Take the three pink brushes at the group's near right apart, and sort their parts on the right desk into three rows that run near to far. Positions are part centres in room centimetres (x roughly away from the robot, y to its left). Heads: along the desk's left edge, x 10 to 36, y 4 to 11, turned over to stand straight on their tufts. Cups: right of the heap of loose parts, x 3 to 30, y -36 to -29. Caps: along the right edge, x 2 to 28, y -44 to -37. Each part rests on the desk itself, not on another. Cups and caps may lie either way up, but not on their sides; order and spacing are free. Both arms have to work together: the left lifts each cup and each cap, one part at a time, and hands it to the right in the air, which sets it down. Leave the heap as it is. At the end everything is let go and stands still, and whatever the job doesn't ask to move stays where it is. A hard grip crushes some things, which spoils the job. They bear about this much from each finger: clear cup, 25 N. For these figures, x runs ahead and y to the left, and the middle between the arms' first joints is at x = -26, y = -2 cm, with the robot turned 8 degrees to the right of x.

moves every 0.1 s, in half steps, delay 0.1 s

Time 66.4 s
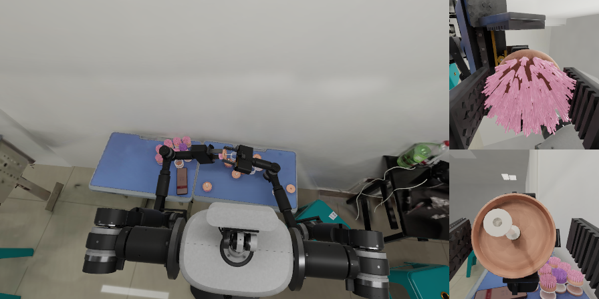C560 R498765391405470511511500599069e588790301 L498765391595471491471404502049e425791313

hold
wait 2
R495498495500500502495
R488498490500500502495
R491498493500498500490
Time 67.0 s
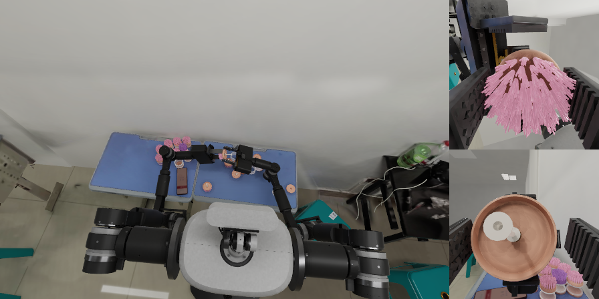C560 R496765390405470510511500599062e588790301 L498765391595471491471404502049e425791313

R498498498500498500490
R500500500500500500490
R500500500500500500490
R500500500500500500490
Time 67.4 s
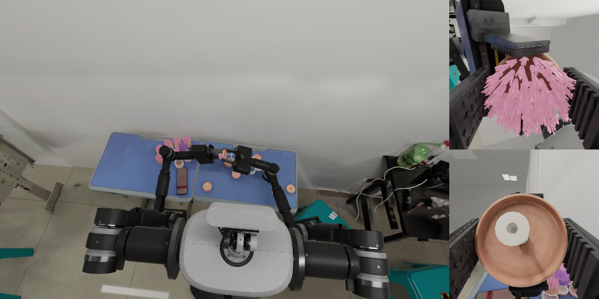C560 R496765390405470510511500599051e588790300 L498765391595471491471404502049e425791313

R500500500500500500490
R500500500500500500495
R500500500500500500495 L500500500500500500518
R500500500500500500495 L500500500500500500518
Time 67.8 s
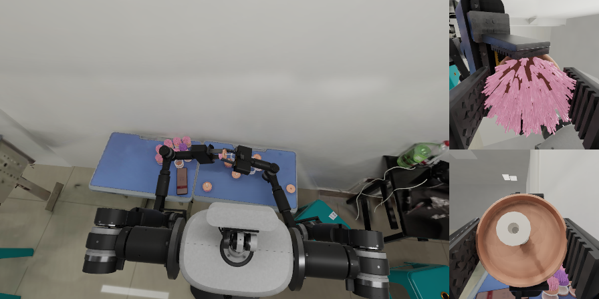C560 R496765390405470510511500599051e588790300 L498765391595471491471404502060e423792313

R518506497500500500505 L484504502500500500506e456506505
R536512497 L466510505e438506505
R560538495499502490500 L432530506502500512500
R577560490497504482500 L409536512503500518500
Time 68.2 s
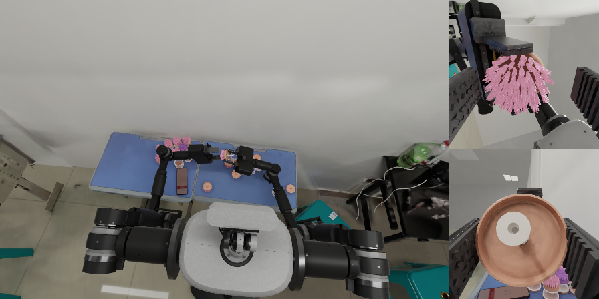C560 R502767389405472510510500599051e592791299 L491768392596473490473404501066e414792315

R517574493492506459500 L408542518508498541500
R447582500486508435500 L412546523513498563500
R426564495490506431500 L420538520518500568500
R425552497492506430500 L428534519518502568500
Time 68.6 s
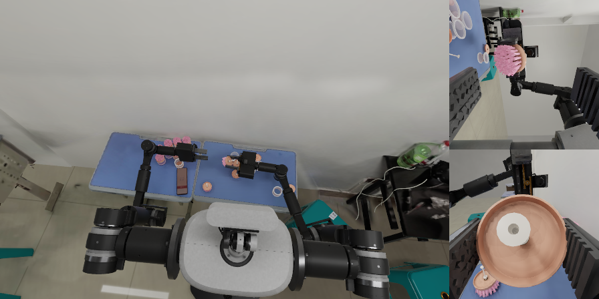C560 R497785388402515516517506598051e602791302 L473778395599513491513401494066e395788320

R423548499492508430500 L430532519518504568500
R423544501492508432500 L430532521516504568500
R425550501492506434500 L432530520516506568500
R428560503492508432500 L432530520516508566500
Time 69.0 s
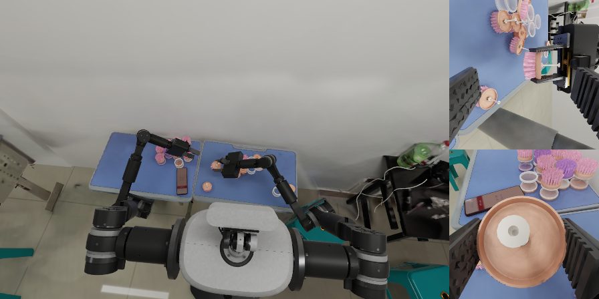C560 R484800389426565519527504596051e596781316 L458786399578562492560422482066e381779331

R446580502495506452500 L432530520514508567500e476448558
R460596500498502472500 L432530520512508569500e490450556
R485596496496500486500 L436526520512508567500
R495574497 L434528520512510565500
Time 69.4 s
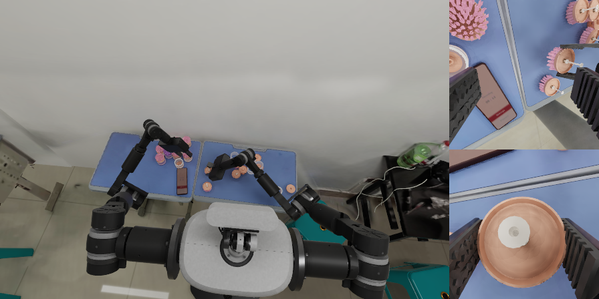C560 R476821389446582518530498595051e582774323 L441795404530595497591470471066e376768344

R501552496 L440550517509510557500
R501532496e509498505 L446570516505506550500
R500514500e512492512 L469562507502504528500
R504504501 L492544501500502510500
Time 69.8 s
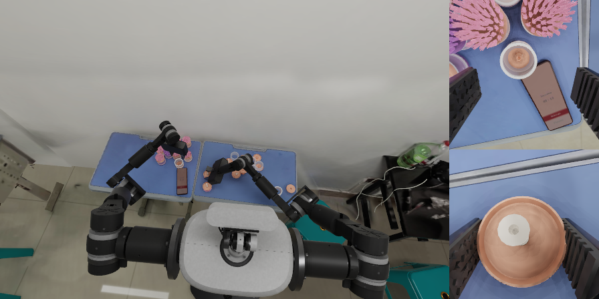C560 R474826388445581517530500595051e582774322 L432805407502600500594498466066e376763348

L496522501
L500506498
hold
hold
